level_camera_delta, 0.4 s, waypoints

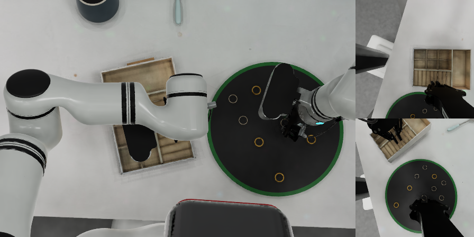R 230 1036 200, -9 100 2, 40 2 92, 18. L -4 1008 199, 1 99 10, -26 -9 96, 11. Camera 1067, 0 98 20, 100 0 0

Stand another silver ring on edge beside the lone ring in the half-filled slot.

R454490468505495517495 L499480487485485487499
